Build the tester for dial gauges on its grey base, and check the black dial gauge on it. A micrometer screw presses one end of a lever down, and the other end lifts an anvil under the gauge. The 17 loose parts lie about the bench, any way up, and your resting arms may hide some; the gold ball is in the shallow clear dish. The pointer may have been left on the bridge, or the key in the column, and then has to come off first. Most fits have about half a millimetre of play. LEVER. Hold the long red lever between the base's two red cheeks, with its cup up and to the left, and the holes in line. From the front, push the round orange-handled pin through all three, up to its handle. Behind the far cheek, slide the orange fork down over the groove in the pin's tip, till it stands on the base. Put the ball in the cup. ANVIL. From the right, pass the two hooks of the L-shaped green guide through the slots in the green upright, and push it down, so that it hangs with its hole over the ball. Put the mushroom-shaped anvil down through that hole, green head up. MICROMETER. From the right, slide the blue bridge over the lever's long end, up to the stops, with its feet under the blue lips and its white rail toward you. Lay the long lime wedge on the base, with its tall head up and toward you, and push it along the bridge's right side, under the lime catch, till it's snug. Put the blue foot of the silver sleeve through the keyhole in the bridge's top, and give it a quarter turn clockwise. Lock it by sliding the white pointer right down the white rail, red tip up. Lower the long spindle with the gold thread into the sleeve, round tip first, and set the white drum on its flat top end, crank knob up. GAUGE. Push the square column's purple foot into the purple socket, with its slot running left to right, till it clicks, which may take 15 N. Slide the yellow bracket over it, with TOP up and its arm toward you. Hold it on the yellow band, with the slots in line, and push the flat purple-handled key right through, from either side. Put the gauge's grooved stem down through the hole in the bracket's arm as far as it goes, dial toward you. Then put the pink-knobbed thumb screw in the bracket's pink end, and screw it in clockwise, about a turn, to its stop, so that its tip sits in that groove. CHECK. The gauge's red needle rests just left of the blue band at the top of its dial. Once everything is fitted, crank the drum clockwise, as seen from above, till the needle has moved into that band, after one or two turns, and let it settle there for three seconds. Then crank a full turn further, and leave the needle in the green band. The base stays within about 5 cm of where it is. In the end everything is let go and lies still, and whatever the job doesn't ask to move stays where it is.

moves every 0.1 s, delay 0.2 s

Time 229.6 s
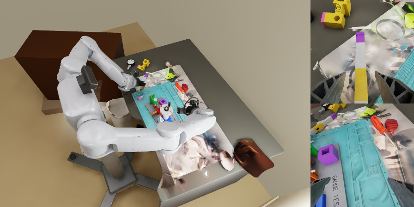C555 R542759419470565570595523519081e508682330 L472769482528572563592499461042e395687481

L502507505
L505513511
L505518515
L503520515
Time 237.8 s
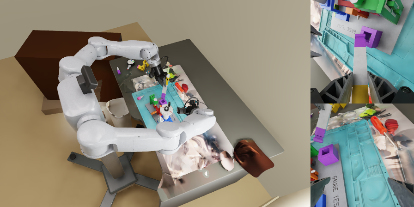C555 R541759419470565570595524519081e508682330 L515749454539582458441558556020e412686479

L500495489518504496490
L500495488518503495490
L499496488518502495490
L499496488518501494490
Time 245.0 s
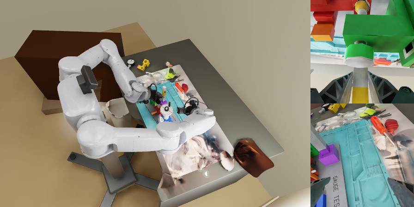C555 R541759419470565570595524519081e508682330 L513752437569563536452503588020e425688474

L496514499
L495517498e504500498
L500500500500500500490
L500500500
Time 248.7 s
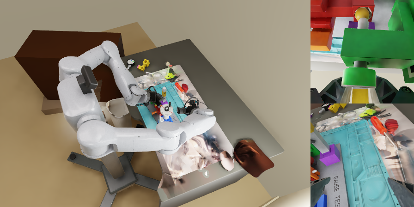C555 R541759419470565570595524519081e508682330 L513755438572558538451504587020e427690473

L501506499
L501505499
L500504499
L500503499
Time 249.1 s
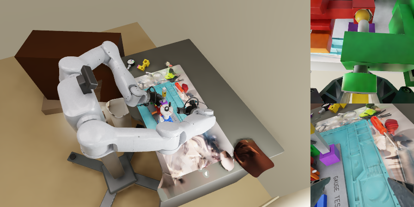C555 R541759419470565570595524519081e508682330 L513756438572558539450503587020e427690472

L500502499
L500502499
L500502499
hold
hold
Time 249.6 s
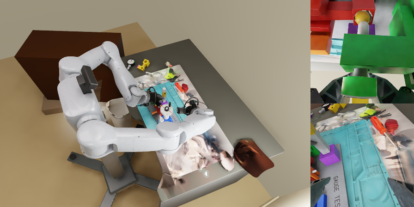C555 R541759419470565570595524519081e508682330 L513756438572558539451504587020e427690472

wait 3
L500501499500501500514
L500501499500501500513
L499501501500500500509
L499501502
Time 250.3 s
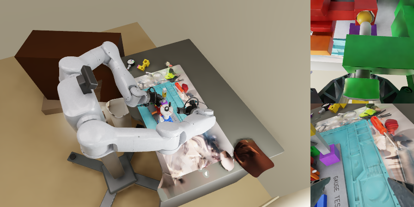C555 R541759419470565570595524519081e508682330 L514756437573557538451504587026e427691472

L499501502
hold
L491494497
L484487493
L477478502496498500517
L475471515493495498517
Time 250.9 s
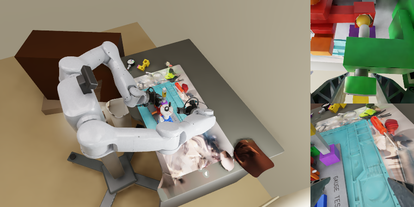C555 R541759419470565570595524519081e508682330 L511755436572558538451504587030e425690473

L480474529489491497510
L484483532485490497500
L487487535485489496500
L487489534485489496500
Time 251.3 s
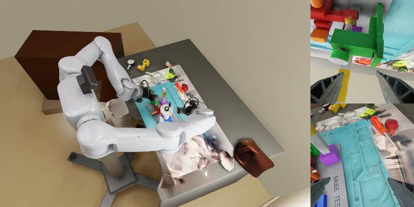C555 R541759419470565570595524519081e508682330 L501748441569563535445515582047e414685478

L487492533485489496500
L486493534485488497500
L485496533485488498500
L485496533485489497500
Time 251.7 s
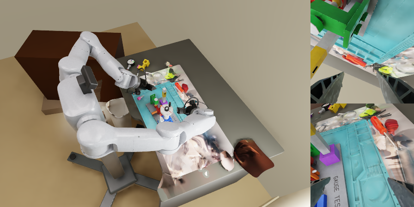C555 R541759419470565570595524519081e508682330 L496746453567568530435535567047e397680482

L484498533485489497500
L484499535485488498500
L484500534485488498500
L484500535485488497500
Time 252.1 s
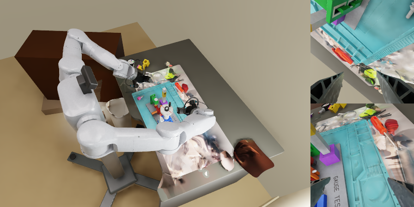C555 R541759419470565570595524519081e508682330 L490745464565572523427551546047e382675481

L484502535485489498500
L484502535485489498500
L485502534485488497500
L484503534486488497500
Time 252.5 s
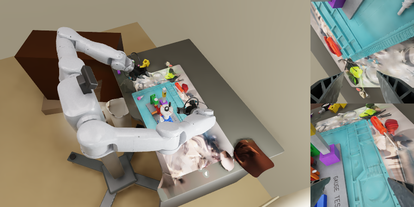C555 R541759419470565570595524519081e508682330 L485746476564575515423560522047e371671479

L484504533485489498500
L483506533485489498500
L484506534485488498500
L483507533485488498500
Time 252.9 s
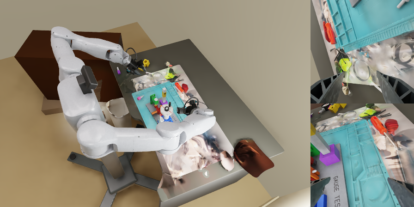C555 R541759419470565570595524519081e508682330 L479748487565576507424565496047e366669476

L484508533485489498500
L483509533485489498500
L483510532485489499500
L484511530485489499500
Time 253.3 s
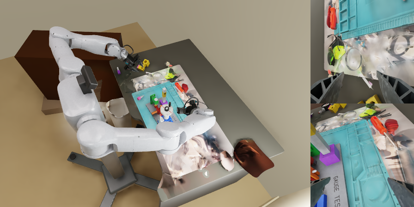C555 R541759419470565570595524519081e508682330 L473751499566575499429563469047e364668476

L485512530485489498500
L485513530484489498500
L484515530484490499500
L484516530485490499500
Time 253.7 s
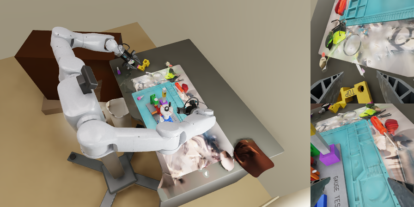C555 R541759419470565570595524519081e508682330 L467754511569572492437555445047e367670477

L486517528487491499500
L488516523490492499500
L491514518492494500500
L492511513494496500500
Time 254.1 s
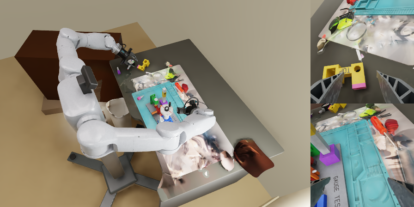C555 R541759419470565570595524519081e508682330 L462760522572568487447543427047e373673479

L497510510497498500500e509514501
L499510507e507514500
L501509505498499500500
L500509503
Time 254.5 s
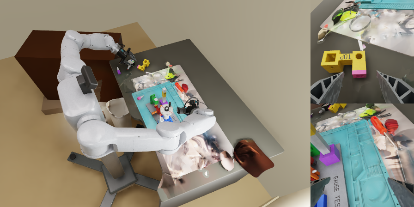C555 R541759419470565570595524519081e508682330 L460764527573567485450537422047e378678480

L502507504
L502506504499499499500
L501506504
L500505502
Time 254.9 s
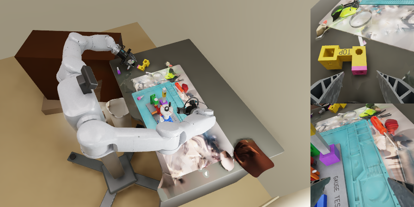C555 R541759419470565570595524519081e508682330 L460767528573566485451536421047e381681480

L501503501
hold
hold
hold
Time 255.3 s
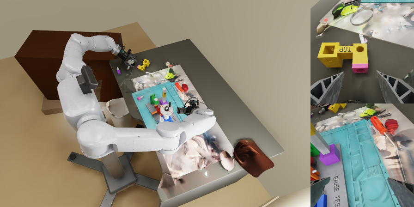C555 R541759419470565570595524519081e508682330 L460769529574566485452536420047e383683480

hold
L507506499
L514511498
L519516496
L519517496
